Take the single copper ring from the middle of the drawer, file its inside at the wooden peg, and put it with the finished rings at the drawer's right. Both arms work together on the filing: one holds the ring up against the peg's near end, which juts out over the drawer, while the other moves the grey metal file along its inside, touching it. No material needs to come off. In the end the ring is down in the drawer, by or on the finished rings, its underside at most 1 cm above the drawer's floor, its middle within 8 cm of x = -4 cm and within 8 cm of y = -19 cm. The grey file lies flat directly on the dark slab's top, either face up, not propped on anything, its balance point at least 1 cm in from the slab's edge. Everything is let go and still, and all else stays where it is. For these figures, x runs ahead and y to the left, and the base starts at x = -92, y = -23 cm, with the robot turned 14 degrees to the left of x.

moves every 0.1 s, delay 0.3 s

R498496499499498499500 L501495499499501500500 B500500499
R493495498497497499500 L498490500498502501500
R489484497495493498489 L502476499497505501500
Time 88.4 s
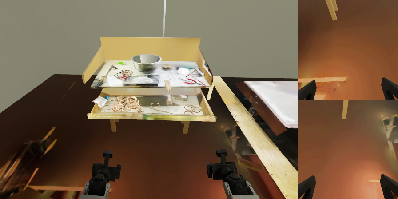C534 R593681363509560580599487499089e582655211 L449684362494561579599513497089e453655211 E500533

R484477495492490497489 L504465498496508501500
R482466495491487495482 L504451499495510501492
R484459497495484495488 L505444500497512501492
R492471501495491496494 L500460503498507502500
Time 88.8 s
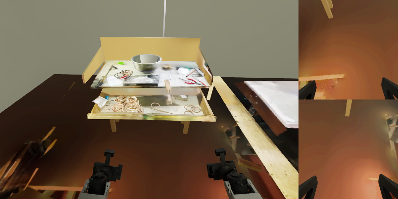C534 R588677360503566575599485509078e588653212 L453678360501566575599512489089e449654212 E500533

R494471498492493495488e407492517 L499460500495507502500e376432530
R482466493488489495488e382500526 L504452496492510502500e346411549
R464457488483483496480e383503536 L511437493489515502493e331391566
R459448484479480495487e401499545 L508421492487517504493e326368582
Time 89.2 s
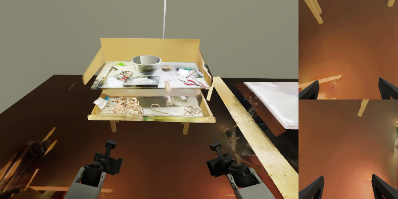C534 R581668363497569572595479524063e593652218 L452666363509568573597511477081e432652219 E500533

R470454484481484495484e413496542 L503429489487515505495e341371576
R472447481479484494492e442493547 L506422483484517506500e348356583
R465441479477481493500e466490553 L511417477481519507500e354338589
R469450482480485495500e468490546 L501429475481516507500e370345579
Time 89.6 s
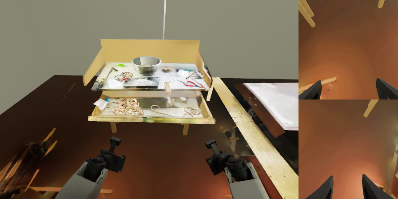C534 R574665368491574567590477537038e577656228 L458661369516568571595509470074e414646231 E500533

R465443483480484493500e483488551 L501420473480517508500e381334582
R470454487485488496500e478489541 L490432473481513509500e394343569
R463451489490486495500e514480533 L493425471479514509500e407332569
R485477498496497499500e503486513 L476454473483506508500e415347548
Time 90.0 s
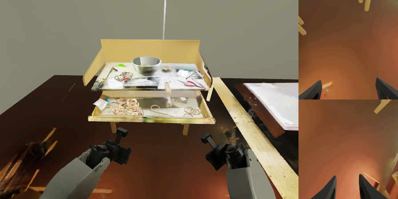C534 R569655365488583554582477553031e569655236 L468650370526570567590507458074e398633244 E500533

R490478500497496499500e520479509 L480444474482508508500e427348547
R499488499495498498500 L474455477484505508500e435357538
R476478495496489497500 L482446476483508508500e447360538
R482478499497494498500e515467505 L479455480485506507500e455370531
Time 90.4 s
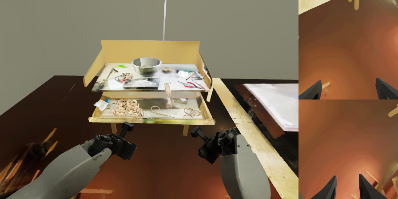C534 R560645362486589544574480564031e570651245 L474640368532574560585506447074e386616256 E500533

R491485500495499499500 L477465484487504506500e462381525
R486477499497494499500 L486458484486507506500e470388528
R484480498496494499500 L485468488488505505500e476400523
R491485499494498498500 L486477492491504504500e481411518
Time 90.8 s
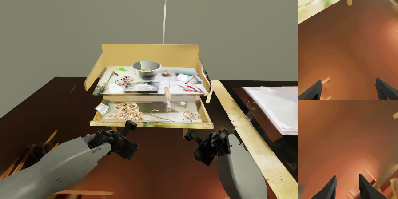C534 R556649354484591538567482572031e579652240 L479640359533578553581505442074e382606256 E500533

R486476501497494498500 L493472494491506503500e487417520
R482479499497494499500 L493479498493504502500e491428517
R491482500494499498500 L492484503496502502500e495438514
R487475501497495499500 L499475504496504502500e499443516
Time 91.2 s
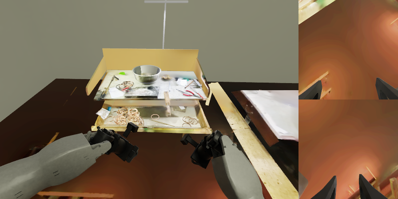C533 R552652353485594532563484576031e581648241 L479638357534583544576503436074e376591265 E500533

R482480499496494499500 L500476506498503501500
R489484500496498498500 L500476510
R503488504496504497500 L498484508
R488484500496497499500 L500490502e502464506
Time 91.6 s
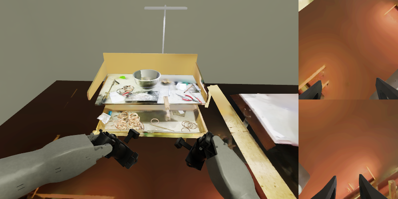C534 R550659350484595526555487583031e589650241 L484648351534587535573499432074e380586266 E500533

R484483498495497499500 L499493500e502462507
R480478498496494499500 L500483506500501500500
R488481500496497498500 L500476513
R489477501495496497500 L500479510
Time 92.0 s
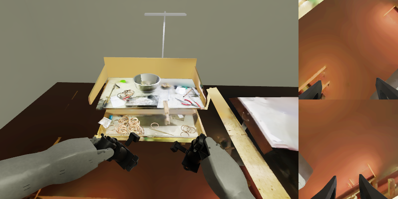C534 R541663351485597519550491586031e585646245 L479657351533588533573498432074e377583269 E500533

R489481500496497498500 L500485505
R485480499496496498500 L499492501
R487480500496497498500 L498494501
R486480500496496498500 L498493503
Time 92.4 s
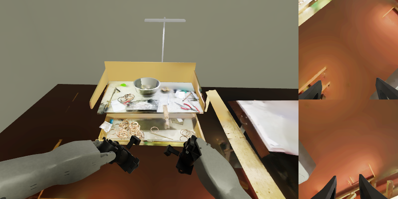C533 R537667352487598513543494590031e589644250 L481659356534587536573499432074e381583272 E500533

R488481501497497499500 L498491504
R492484502498498499500 L498491503
R494489501498499499500e499479508 L498498502e503488501
R495493500 L499499502
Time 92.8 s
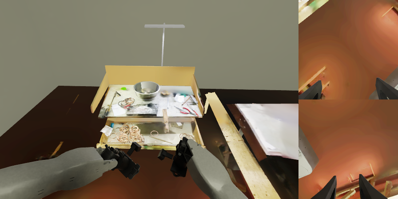C534 R532674350488599508539497592031e587646252 L480671355534587535573499432074e381589271 E500533

R493493500498499500500 L500502500
R493493501498498499500 L500504499
R493493501 L500505499
R494491501499499499500
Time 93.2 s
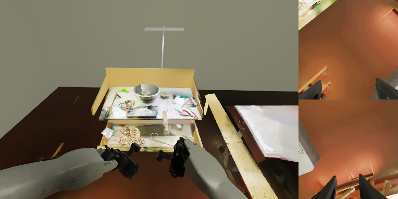C534 R529677350489599506537499593031e586646255 L478675357534587536573500432074e380591273 E500533

R495494500 L500498502
R496495501 L500498502
R498497501
R498499501
